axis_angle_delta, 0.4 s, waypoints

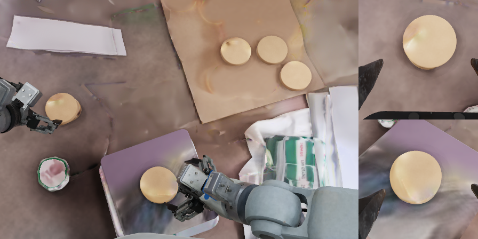R 266 50 170, 23 60 -76, 93 -36 0, 101. L 431 400 77, 41 -23 -88, -48 -88 1, 101. Camera 99 24 1192, 29 3 -96, 10 -99 0

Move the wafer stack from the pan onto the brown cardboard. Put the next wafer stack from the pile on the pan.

right position: -1.8 0.5 0.2; rotation: -0.09 0.78 0.62 0.3; gripper: 10.1
left position: 0.0 0.0 0.0; rotation: -0.14 -0.33 0.93 0.1; gripper: 10.1
